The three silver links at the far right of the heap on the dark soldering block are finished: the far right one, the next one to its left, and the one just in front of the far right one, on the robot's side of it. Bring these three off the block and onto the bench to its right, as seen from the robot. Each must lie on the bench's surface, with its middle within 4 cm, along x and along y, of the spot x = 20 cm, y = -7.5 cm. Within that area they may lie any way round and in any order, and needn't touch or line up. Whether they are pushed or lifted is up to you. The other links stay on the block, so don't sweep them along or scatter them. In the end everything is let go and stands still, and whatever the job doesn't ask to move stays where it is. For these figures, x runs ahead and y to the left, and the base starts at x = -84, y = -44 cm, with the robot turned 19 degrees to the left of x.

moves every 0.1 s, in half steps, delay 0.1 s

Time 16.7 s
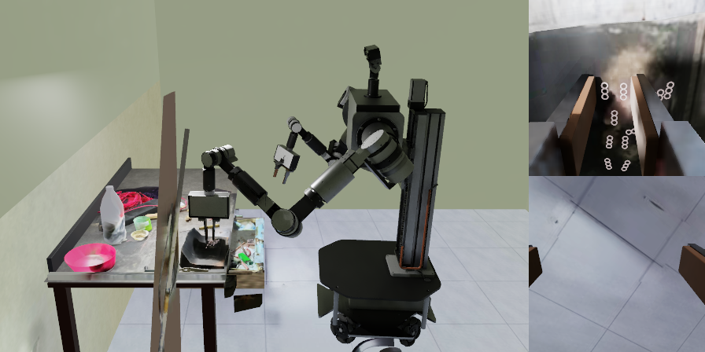C520 R521741891472596501442482580074e599724918 L451714666498600500600502495018e517680631 E500513

hold
L500504500
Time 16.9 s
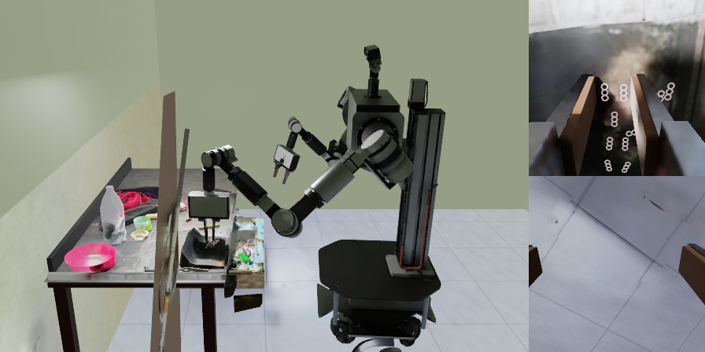C520 R521741891472596501442482580074e599724918 L451715666498600500600502495018e517681631 E500513

L500504500
hold
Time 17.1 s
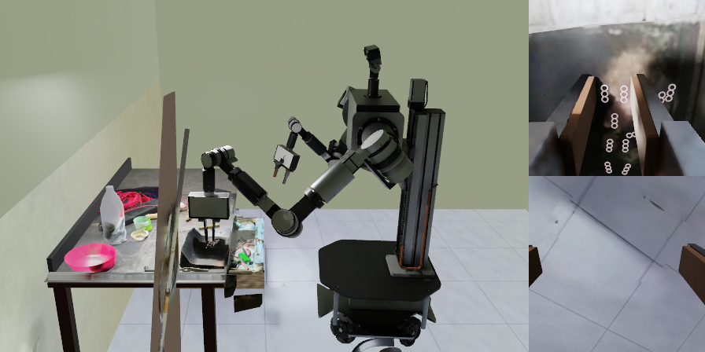C520 R521741891472596501442482580074e599724918 L451715666498600500600502495018e517681631 E500513

hold
hold
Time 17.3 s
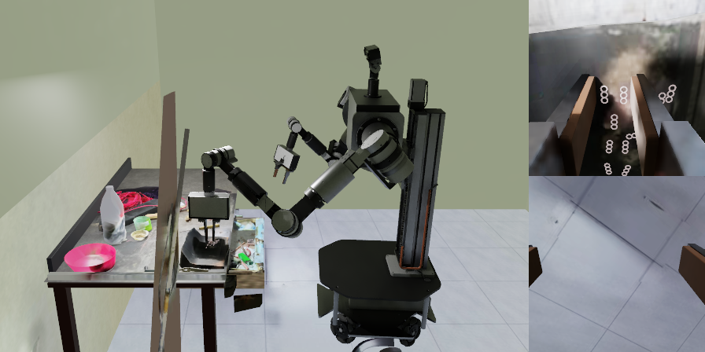C520 R521741891472596501442482580074e599724918 L451715666498600500600502495018e517681631 E500513

hold
hold
L500500500
L500502500
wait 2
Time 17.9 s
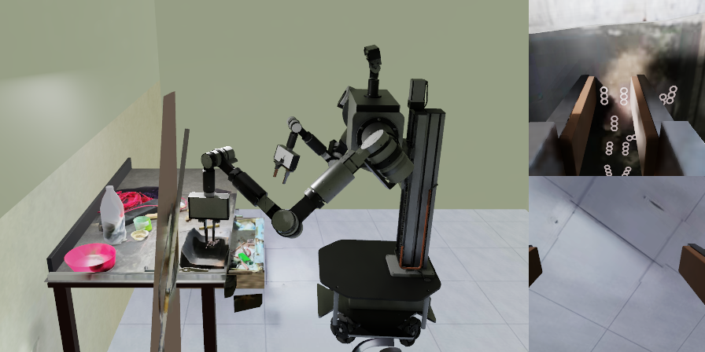C520 R521741891472596501442482580074e599724918 L451715666498600500600502495018e517681631 E500513

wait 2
L500500500500500500495
L500500500500500500495
L500498500500500500495
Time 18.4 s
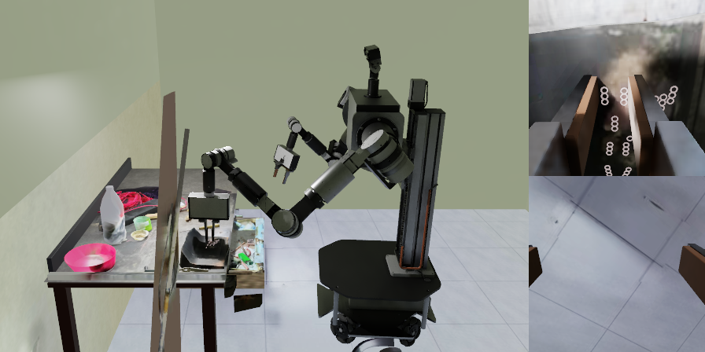C520 R521741891472596501442482580074e599724918 L451716666498600500600502495014e517681631 E500513

L500498500500500500495
L500500500500500500495
